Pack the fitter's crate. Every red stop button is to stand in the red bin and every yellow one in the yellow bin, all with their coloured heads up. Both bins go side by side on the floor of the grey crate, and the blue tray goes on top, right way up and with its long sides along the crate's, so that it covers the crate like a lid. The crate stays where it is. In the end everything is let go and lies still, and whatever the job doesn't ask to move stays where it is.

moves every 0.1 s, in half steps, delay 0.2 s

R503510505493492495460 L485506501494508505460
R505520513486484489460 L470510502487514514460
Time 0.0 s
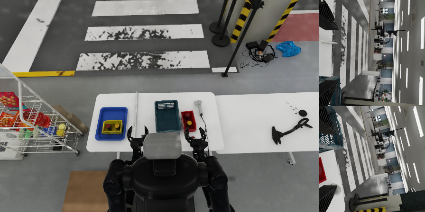C561 R556804381495508600597522504094e576770237 L453802382498502600600497502094e441775235

R514526524478472480463e608480537 L440514501479524524460e372478500
R515534530471462474475e630474557 L428516503473532527460e345466509
R521534537468458469491 L420514505473536534464
R519532537469460471500 L421514504472534532476
R520530539472460472500 L418516506470534533485
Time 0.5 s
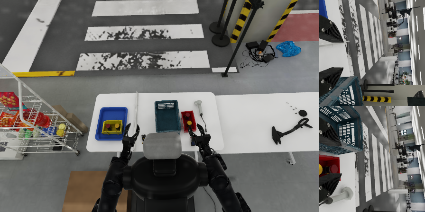C561 R558814384475530592597511522055e594766245 L442807382516522596598511481047e420770236

R517532538470460472500 L416514507472534532494
R522538538469462471500 L415512510472534532500
R518538540469460471500 L412520509472534532500
R513542538468460472500 L413520510472534532500
R514540540469460471500 L412522509470532533500
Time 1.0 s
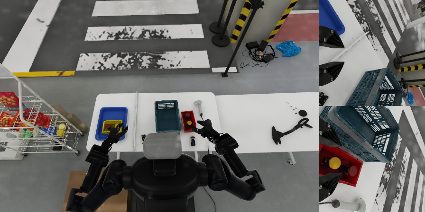C561 R562825391458563565584500554055e614759271 L424813382535554577580526446028e393757248

R505530531477470478500 L412520509472532532500
R499520525483480484500 L416524507472534532500
R496512511490488494500 L415528505469534532500
R497500508 L414528508469534532500
L414528508469534532500
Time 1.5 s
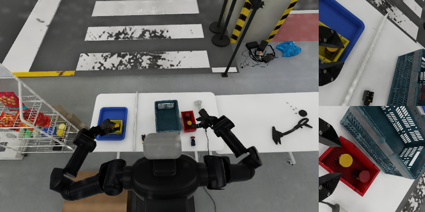C561 R563834397457582538566500575054e616754297 L404820383536581547550525417028e377742269

L420526509471532531500
L427526515472532530500
L429528514472532528500
L448524513477524521500
L463520512485516514500
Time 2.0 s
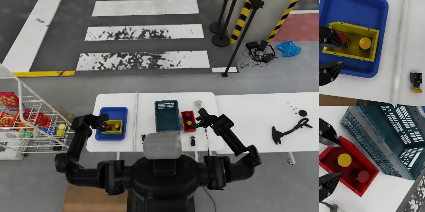C561 R563834398457583537566500575054e616754299 L383828382519597511516509402028e378743289

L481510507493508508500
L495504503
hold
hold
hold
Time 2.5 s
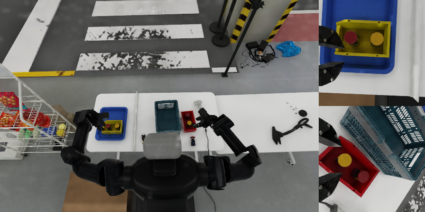C561 R563834398457583537566500576054e615755300 L377831384511599501505500400028e384746301

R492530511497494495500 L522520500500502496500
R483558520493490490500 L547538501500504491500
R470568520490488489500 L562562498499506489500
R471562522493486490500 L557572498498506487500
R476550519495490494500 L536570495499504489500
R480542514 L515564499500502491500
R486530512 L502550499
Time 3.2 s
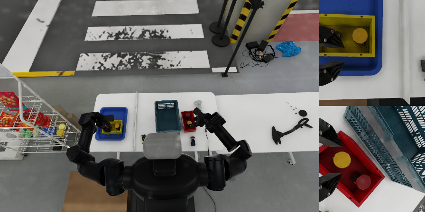C561 R559847402461588528558500581054e608759309 L389843384519598500501500400028e388751303

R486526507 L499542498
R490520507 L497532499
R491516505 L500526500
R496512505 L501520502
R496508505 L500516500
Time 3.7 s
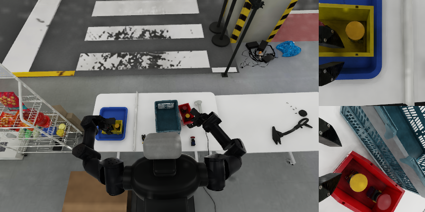C561 R556854404461588527557500582054e602761313 L390854384522598500500500400028e394754309

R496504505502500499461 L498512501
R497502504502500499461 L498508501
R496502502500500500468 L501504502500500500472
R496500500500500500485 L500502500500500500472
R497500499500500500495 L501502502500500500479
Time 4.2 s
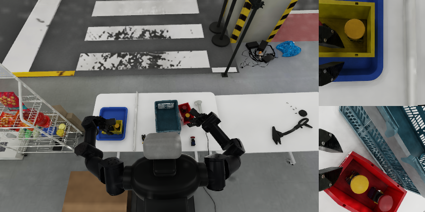C561 R556856405462588527558500582025e601762313 L390858384522598500500500400025e397754312

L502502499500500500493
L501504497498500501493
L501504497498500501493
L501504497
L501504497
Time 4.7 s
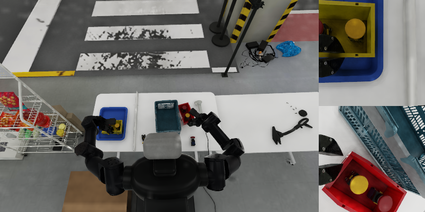C561 R555856405462588527557500582016e601762313 L390857384522598500500500400008e397754312

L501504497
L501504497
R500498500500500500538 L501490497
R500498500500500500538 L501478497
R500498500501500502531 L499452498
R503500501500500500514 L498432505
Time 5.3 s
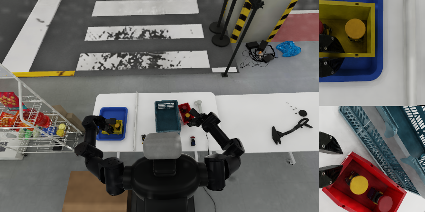C561 R555856405462588527557500582031e601762313 L390857384521598499500499400008e396754311

R508480507500508500505 L500408509
R513460516500514500500 L505394506
R512434546503524501500 L535402511504502500493
R512422568503530501500 L567418513506500499493
R498440571504524503500 L598438511
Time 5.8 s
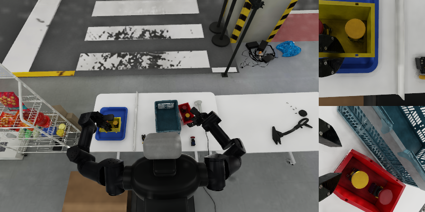C561 R558852406465589529564500577053e601761314 L390838384521598499501498400008e388750303

R491470558504518503500 L599448510
R496496527498510501500 L603454513504502500493
R498498510 L608458514
L609464512504502500493
L610464514
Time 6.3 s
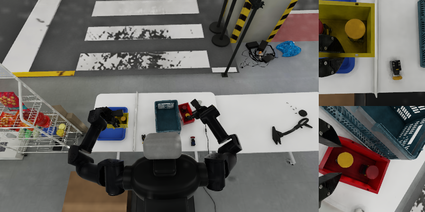C561 R558843418469588535575500566053e596761319 L412825386521598501502500400008e387751301

L613464514504500498493
L613464514e531506543
L610468514e531500547
L608468514504502500493
L610472514
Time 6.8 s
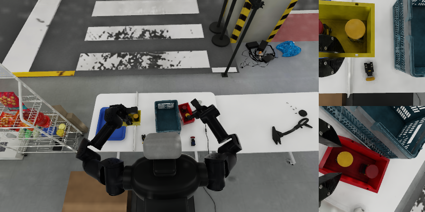C561 R558843418469588535575500566053e596761320 L439818389521598502504502400008e395755308

L613472510
L609474512504500498493e550488558
L610476514e550480560
L606476514
L608480514503500501493
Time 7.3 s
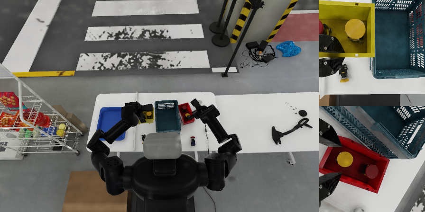C561 R558843418469588535575500566053e596761320 L466812391522598504505503400008e407756321

L606484514
L607488513503500501493e575476550
L606492514e577474546
L602494515504500503493
L589504511
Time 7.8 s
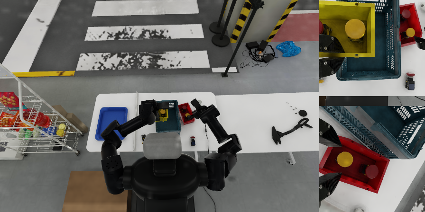C561 R558843418469588535575500566053e596761320 L493809394521598506505505400008e425753333

L572512508503498501493
L540518509
L525522505
L508516503
L504506500e497494504
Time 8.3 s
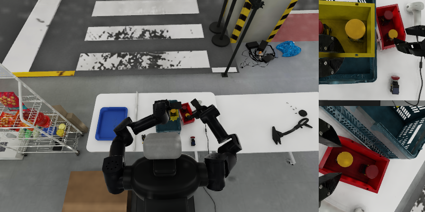C561 R558843418469588535575500566053e596761320 L511811396520598508506507400008e442751337

Le494492505
L497494504
L497496504
L497496504
hold
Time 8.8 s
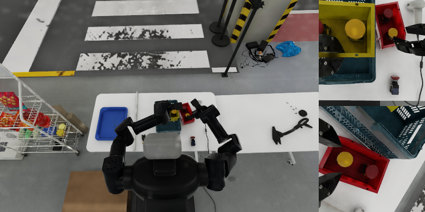C561 R558843418469588535575500566053e596761320 L512813396520598507506506400008e443751338

hold
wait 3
R493520508 L508508498
R483538515 L515518495
R482546514 L514536493
R488542515 L506550495
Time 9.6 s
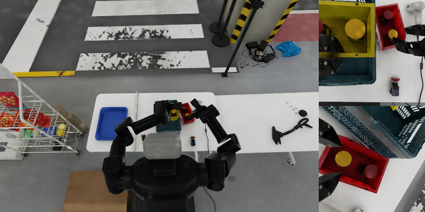C561 R557845420469588535575500566053e595761321 L513813396520598508506507400008e443752337

R494534514 L495564496
R494528510 L494570492
R497520508 L497572490
R499516507 L501570493
R498510505 L504574495e510514488
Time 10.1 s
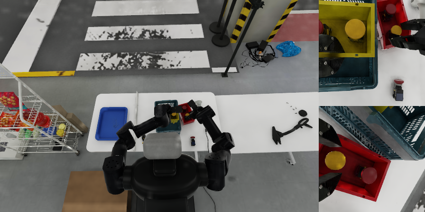C561 R553854423469588535575500566053e588763325 L513826396520598509506508400008e445757334

R499508503 L503578496e512512489
R499504503 L499552498
R502502504502500499461 L500548496
R502502504502500499461 L504552498
R503502501502500499469 L501556493
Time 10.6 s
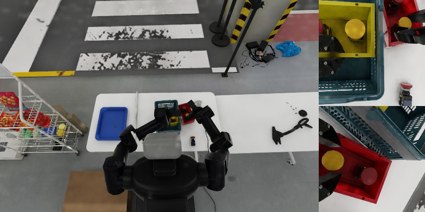C561 R552856424469588535575500566050e585763326 L513842397520598508506507400008e448760331

R504504498500502500483 L499534494
R504502498500502500483 L502524495e501498502
R504502498500500500483 L503526496e502496504
R504502498 L499526498
L501522497
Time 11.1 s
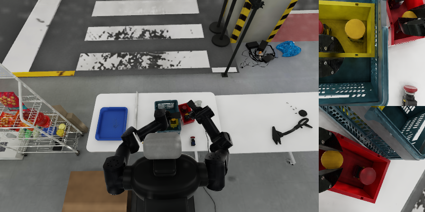C561 R552856424469588536575500566033e585763326 L513851396521597508507507400008e451761330

L504518495
L501514493
L499512498
L500514500
L497516499
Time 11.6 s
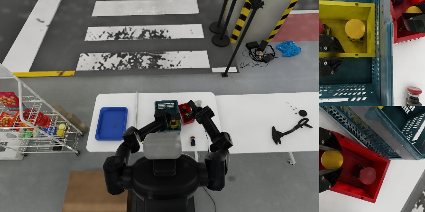C561 R552856424469588536575500566033e585763325 L513855396521597508507506400008e452761330

L499512498e502500499
L500506500e503504496
hold
Le501508493
Le502512490
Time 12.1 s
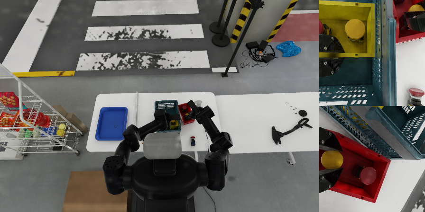C561 R553856424469588536575500566033e586763325 L513857396521597508507507400008e452759332

Le501514488
L501502497e501514488
Le501514488
Le500512491
Le500510491
